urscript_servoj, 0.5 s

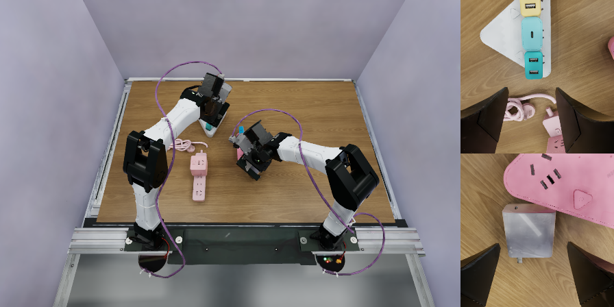R joints 41 99 65 -32 -3 -13, 269 -66 34, 22 29 -93, 82 -58 1, 79. L joints -28 113 99 -42 -10 8, 443 120 129, 55 -10 -83, -47 -86 -20, 56. Camera -155 34 940, 48 0 -88, 0 -100 0
servoj([0.7150, 1.7360, 1.1284, -0.5638, -0.0608, -0.2217]) # right
rq_move(11) # right
servoj([-0.4830, 1.9645, 1.7247, -0.7390, -0.1669, 0.1398]) # left
rq_move(81) # left

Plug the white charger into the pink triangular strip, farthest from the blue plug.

servoj([0.7156, 1.7673, 1.1121, -0.5581, -0.0616, -0.2065]) # right
rq_move(8) # right
servoj([-0.4914, 1.9206, 1.7401, -0.7662, -0.1824, 0.1315]) # left
